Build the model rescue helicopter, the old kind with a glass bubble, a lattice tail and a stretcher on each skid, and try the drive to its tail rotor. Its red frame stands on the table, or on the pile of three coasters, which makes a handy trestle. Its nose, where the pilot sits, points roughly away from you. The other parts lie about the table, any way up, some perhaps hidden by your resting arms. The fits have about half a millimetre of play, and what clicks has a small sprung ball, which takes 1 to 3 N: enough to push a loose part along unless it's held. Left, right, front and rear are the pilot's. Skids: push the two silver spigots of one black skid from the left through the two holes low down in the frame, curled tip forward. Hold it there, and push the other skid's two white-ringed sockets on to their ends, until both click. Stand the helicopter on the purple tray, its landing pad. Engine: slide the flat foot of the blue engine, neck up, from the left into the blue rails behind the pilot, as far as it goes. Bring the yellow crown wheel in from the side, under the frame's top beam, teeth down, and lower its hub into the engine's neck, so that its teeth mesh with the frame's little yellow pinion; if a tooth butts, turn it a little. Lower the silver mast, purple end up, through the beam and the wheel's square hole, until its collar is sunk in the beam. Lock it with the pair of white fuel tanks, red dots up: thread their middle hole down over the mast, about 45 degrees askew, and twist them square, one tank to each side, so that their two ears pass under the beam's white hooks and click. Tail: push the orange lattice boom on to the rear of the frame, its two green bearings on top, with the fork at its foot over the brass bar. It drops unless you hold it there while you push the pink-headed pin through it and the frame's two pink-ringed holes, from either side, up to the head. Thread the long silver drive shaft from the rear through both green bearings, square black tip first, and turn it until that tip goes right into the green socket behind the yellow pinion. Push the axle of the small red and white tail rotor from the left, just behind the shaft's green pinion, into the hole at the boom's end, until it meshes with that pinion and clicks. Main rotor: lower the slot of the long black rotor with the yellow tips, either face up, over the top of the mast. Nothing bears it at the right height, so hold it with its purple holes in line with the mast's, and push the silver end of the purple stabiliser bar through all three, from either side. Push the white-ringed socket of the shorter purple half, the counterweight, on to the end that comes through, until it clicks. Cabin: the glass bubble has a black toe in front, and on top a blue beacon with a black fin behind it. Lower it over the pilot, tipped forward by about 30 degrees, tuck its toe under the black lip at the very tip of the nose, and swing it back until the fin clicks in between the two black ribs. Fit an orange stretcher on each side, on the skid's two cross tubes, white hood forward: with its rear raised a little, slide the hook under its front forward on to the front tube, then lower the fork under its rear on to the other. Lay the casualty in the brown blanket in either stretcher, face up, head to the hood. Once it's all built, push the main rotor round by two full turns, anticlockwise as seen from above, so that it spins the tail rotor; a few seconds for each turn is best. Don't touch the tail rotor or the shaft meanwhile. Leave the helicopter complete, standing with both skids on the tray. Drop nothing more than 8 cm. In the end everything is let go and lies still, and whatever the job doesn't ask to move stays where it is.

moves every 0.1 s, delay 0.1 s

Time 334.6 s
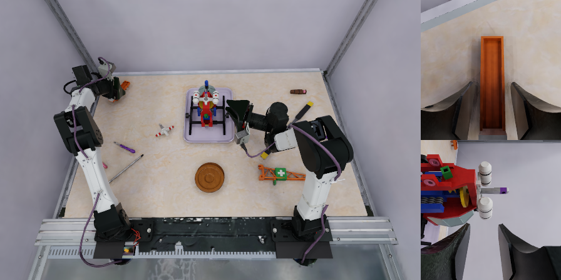C560 R507672385404498528502400501038 L381709440534555577591500459039

L499500499500500500472
L499501498500500500472
L499501498500500500472
hold
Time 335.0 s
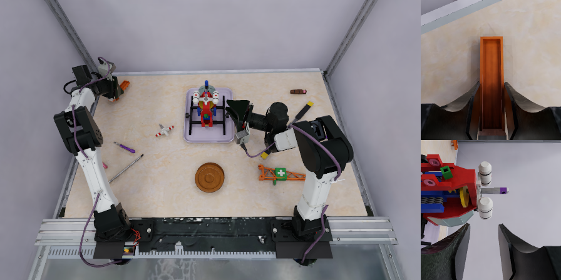C560 R507672385404498528502400501038 L381709440534554577591501459029

hold
L500500498
L501501497
L501500497
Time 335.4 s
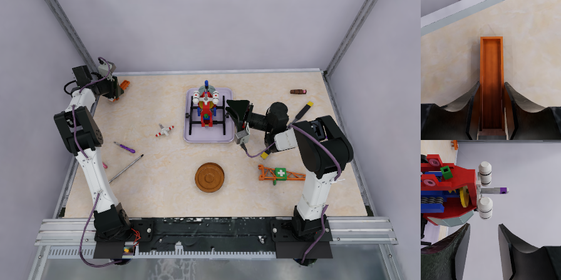C560 R507672385404498528502400501038 L381709441534553578591501459029

L501501497
L500501497
L500501497
L500501497
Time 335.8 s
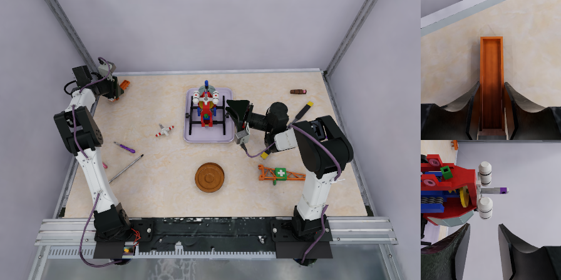C560 R507672385404498528502400501038 L381709441534553578591502459029

L501501497
L501501497
L501501497
L500501498
hold
R496487497492502501521 L500493498
